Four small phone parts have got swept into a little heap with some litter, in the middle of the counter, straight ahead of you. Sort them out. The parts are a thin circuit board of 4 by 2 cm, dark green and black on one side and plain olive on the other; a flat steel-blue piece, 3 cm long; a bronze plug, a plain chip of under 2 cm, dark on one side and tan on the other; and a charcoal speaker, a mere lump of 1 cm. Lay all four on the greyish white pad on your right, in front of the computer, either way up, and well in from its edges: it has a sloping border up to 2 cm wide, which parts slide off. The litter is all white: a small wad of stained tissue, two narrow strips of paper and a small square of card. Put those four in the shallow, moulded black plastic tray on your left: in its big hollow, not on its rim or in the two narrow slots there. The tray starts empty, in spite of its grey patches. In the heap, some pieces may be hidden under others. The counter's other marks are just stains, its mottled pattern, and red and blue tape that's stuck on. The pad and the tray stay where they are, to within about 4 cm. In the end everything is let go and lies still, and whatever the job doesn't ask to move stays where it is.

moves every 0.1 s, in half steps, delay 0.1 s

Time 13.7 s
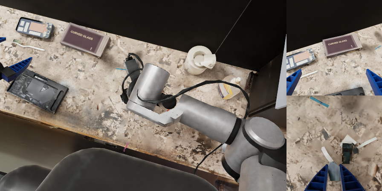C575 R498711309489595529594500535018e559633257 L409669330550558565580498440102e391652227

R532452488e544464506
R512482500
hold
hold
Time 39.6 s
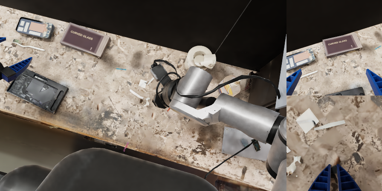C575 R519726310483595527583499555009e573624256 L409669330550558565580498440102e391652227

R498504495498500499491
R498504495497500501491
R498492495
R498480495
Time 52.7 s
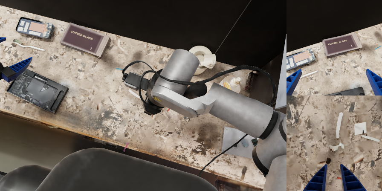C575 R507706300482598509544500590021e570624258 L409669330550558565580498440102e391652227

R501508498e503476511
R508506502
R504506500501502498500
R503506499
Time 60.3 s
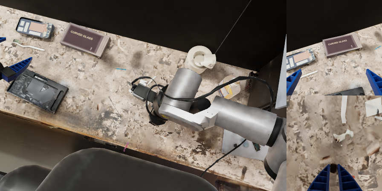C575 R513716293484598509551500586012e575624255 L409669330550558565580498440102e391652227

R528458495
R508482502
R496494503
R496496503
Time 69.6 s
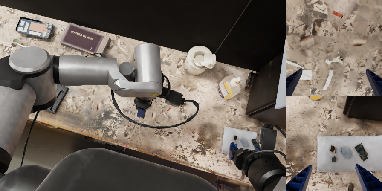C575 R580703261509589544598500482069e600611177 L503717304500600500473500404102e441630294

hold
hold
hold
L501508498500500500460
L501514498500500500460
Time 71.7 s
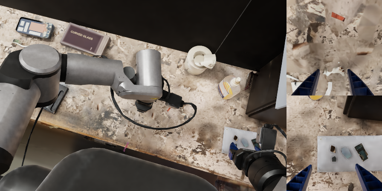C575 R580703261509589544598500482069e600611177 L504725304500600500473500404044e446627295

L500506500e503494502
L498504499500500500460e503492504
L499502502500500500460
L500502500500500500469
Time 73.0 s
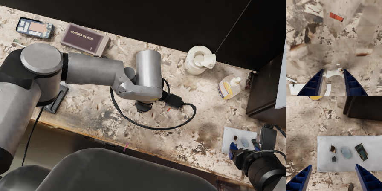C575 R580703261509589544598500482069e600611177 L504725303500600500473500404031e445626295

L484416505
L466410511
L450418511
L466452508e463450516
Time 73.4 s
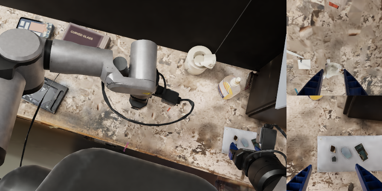C575 R580703261509589544598500482069e600611177 L498710304500600500473499404031e439618299

L493482505e493470508
L501496503
hold
hold
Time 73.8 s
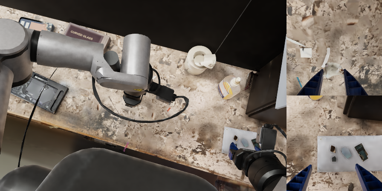C575 R580703261509589544598500482069e600611177 L495706304500600500473500404031e434613301

L491502504498494499490e488502500
L467514514493478496490e458510497
L429528525486458492490e419522489
L387542538480440491490e384526479
L345550544482424492490e359524461
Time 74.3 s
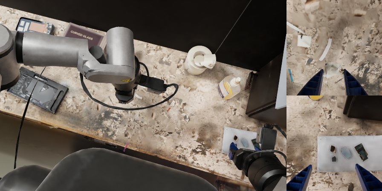C575 R580703261509589544598500482069e600611177 L483711309506599492498492400031e420616298

L302552548486414497490e347512442
L265544541489412503490e347496426
L239530534495414509490e360474415
L232510521502422513490e377454413
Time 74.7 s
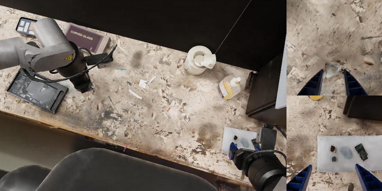C575 R580703261509589544598500482069e600611177 L445718317512599490549485414031e395616288

L241492509506434517490e401442418
L273476500509446521490e430440432
L326470497508460518490e455448450
L396476497506478510490e475466470
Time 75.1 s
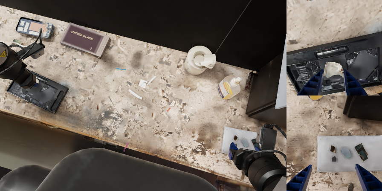C575 R580703261509589544598500482069e600611177 L397716319503600498582497443031e377606274

L460490498503492504490e491486488
L493498501
hold
hold
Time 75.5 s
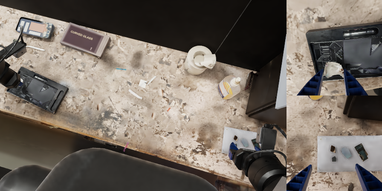C575 R580703261509589544598500482069e600611177 L388714319500600500586500449031e374603271

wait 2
L502508501
L500518500
L500526500
L497528496
L499528497
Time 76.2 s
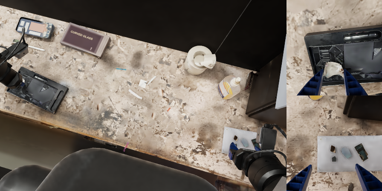C575 R580703261509589544598500482069e600611177 L388718319500600501586500449031e375605271

L497526496
L499516497500500500514
L497506496499500502511
L498502499499500502509
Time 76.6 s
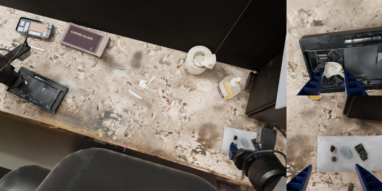C575 R580703261509589544598500482069e600611177 L388721319500600500586500449041e376608272

hold
hold
hold
L498488499
L498476499
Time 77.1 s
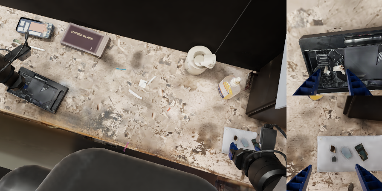C575 R580703261509589544598500482069e600611177 L388721319500600500586500449041e375607271

L506446501500500500479
L519422503501500498479
L538418505503502499488
L550426500
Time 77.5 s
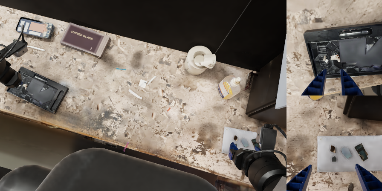C575 R580703261509589544598500482069e600611177 L390710318500600500586500449021e374601270

L536456502
L510484506
hold
hold
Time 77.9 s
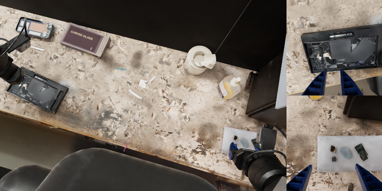C575 R580703261509589544598500482069e600611177 L396703319500600500586500448021e374597271

hold
L508504502498502499500e503504504
L533516502497512496500e508518514
L572532501496526491500e518538526
L609546501495538488500e531552538
L639550501494550485500e547562551
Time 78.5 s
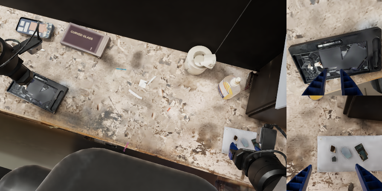C575 R580703261509589544598500482069e600611177 L406708319503600498578496438021e377601274

L666548498494562485500e566564562
L681542495498572487500e586560568
L691534489501580489500e604552569
L690522484504586493500e619540566
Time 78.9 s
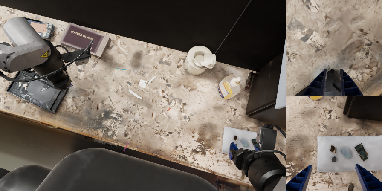C575 R580703261509589544598500482069e600611177 L439717318510599492541488410021e391613286

L680510481506588497500e629526560
L663502478512586500500e630510549
L641496480514580503500e626500536
L618492481515572506500e617492524
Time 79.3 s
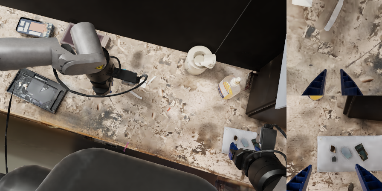C575 R580703261509589544598500482069e600611177 L474719314506599492481493402021e416618297

L593490485515560506500e598488513
L566492489510546506500e574490507
L537496495507528504500e545494502
L514498499503510502500e518496501
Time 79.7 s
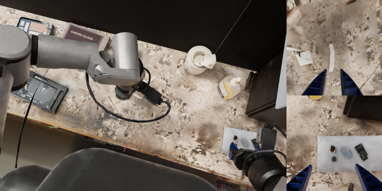C575 R580703261509589544598500482069e600611177 L492718311501600500444500417021e434617300

hold
hold
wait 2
L500512500
L500524500
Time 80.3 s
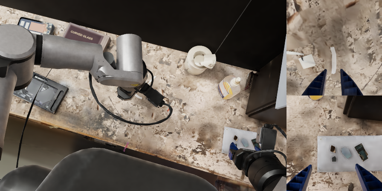C575 R580703261509589544598500482069e600611177 L492718311500600500443501418021e436617300

L499532497
L499522497
L499518497
L500520500
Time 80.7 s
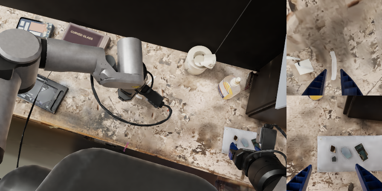C575 R580703261509589544598500482069e600611177 L492723311500600500443501418021e437620299

L499520497
L499514497
L499508497
L498506499
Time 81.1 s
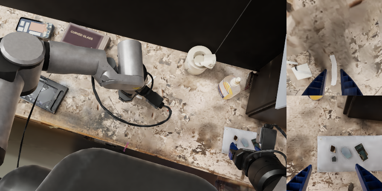C575 R580703261509589544598500482069e600611177 L492725311500600500443500418021e438621299

L500504500500502500479
L501504498500502500479
L501502498500500500492
L501502498500500500492
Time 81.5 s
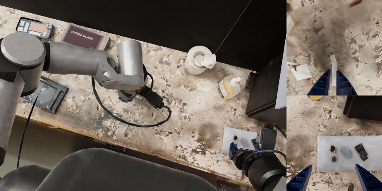C575 R580703261509589544598500482069e600611177 L492726311500600500443500418009e437620299

L501502498500500500492
L499490497
L498478499
L490444501
L485418503
L467412507
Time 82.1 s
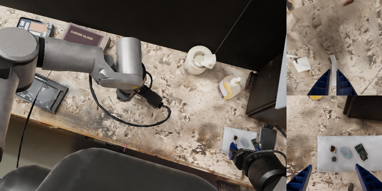C575 R580703261509589544598500482069e600611177 L490716310500600500443500418009e433616300

L450420507
L465454506
L492484502
hold
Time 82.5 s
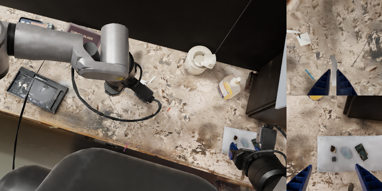C575 R580703261509589544598500482069e600611177 L484706311500600500443500418009e425608302

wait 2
L493502501498498499492e489502499
L468514508494492494492e463510493
L431530517489486491492e427520483
L388544525489478491492e400524470
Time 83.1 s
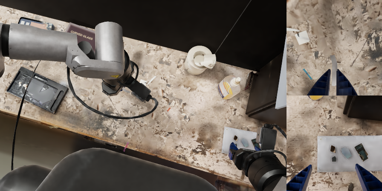C575 R580703261509589544598500482069e600611177 L478709313504600497446499416009e417610299

L352550528490474492492e381520455
L316550526494472494492e373510441
L290544520500472500492e375496428
L274532512503474506492e387482424
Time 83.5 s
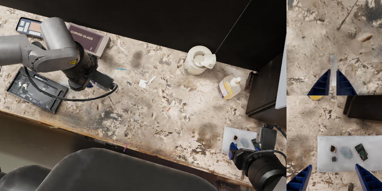C575 R580703261509589544598500482069e600611177 L449717318509599494459498409009e398612291

L280516501506478510492e407472425
L301502495507484513492e428464435
L343494491505490512492e452468450
L401494493502494508492e473478471
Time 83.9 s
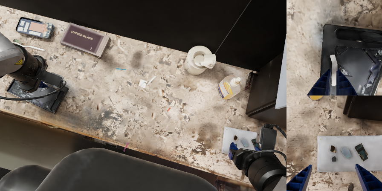C575 R580703261509589544598500482069e600611177 L405719319502600499471500404009e380606278

L458498497e491492488
L491500500
hold
hold
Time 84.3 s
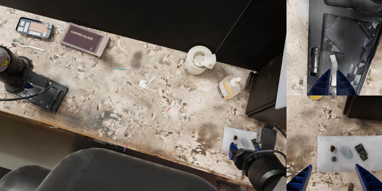C575 R580703261509589544598500482069e600611177 L400719319501600500473500404009e377604275

hold
L498506499
L500512500
L501518498
L501518498
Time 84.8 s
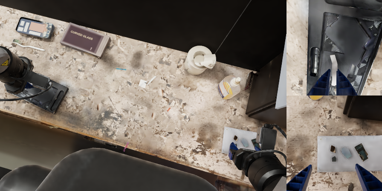C575 R580703261509589544598500482069e600611177 L400720319501600500473500404009e378605275

L499512497499500502514
L499506497500500500511
L499502497500500500508
hold
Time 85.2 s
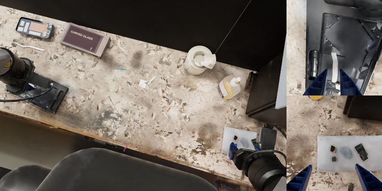C575 R580703261509589544598500482069e600611177 L400722319501600500473500404019e378606275

hold
hold
L501488498
L500476500
L510446503500500500520
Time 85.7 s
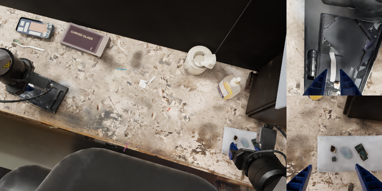C575 R580703261509589544598500482069e600611177 L399720318500600500473500404019e377604275

L520424502500500500520
L540418506503502499512
L553426504
L538456505
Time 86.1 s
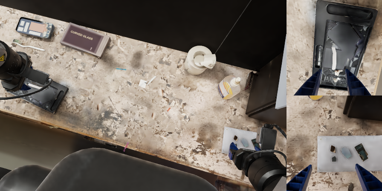C575 R580703261509589544598500482069e600611177 L404707317500600499473499404038e376598274

L513484505
hold
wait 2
L508502502e503504504
L524512506499498497500e509514512
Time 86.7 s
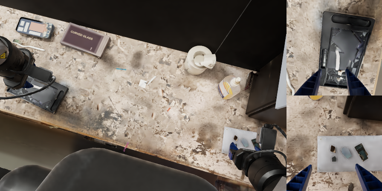C575 R580703261509589544598500482069e600611177 L407703318500600500473500404038e377597275

L551524512497498494500e520530525
L577534518496496491500e533544539
L601540520494496490500e548552550
L621542521493498492500e565556556
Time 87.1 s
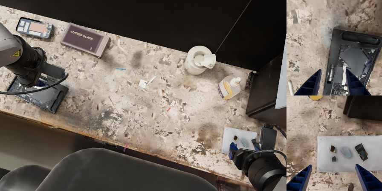C575 R580703261509589544598500482069e600611177 L421709321505600497476499403038e384604281

L638542519495500493500e581556561
L652538515494502494500e597552561
L656530511495504497500e612546558
L661522507497506501500e622534552
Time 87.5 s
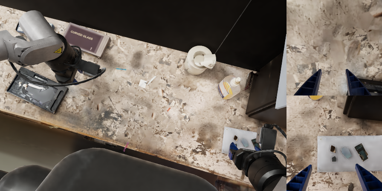C575 R580703261509589544598500482069e600611177 L450717324509599493476495403038e402614292

L658514501501508503500e630524542
L649508496504510505500e629516531
L636500493506510506500e625508519
L622496490507510508500e619500509
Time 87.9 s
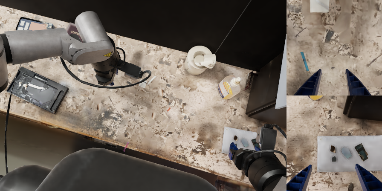C575 R580703261509589544598500482069e600611177 L477719324506600494472496404038e423618299

L604492489508508507500e605496501
L584490489509508505500e584494496
L558492494507506504500e561494493
L536494497505504503500e540498495
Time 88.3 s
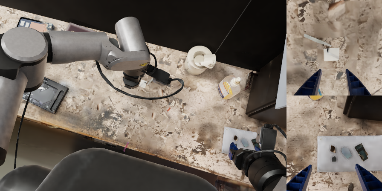C575 R580703261509589544598500482069e600611177 L498718321501600499466500406038e442617299

L514498499e518500496
hold
hold
hold
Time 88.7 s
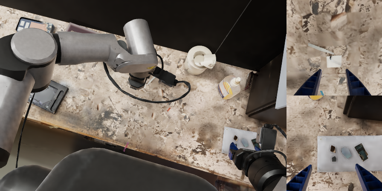C575 R580703261509589544598500482069e600611177 L499718321500600500466501406038e446617299

hold
L501512498
L500524500
L499532497
L499524497
L499520497
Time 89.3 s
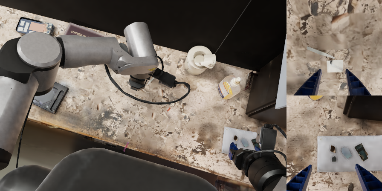C575 R580703261509589544598500482069e600611177 L500722321501600501466501406038e447620298

L500522500
L499518497
L499512497
L498508499
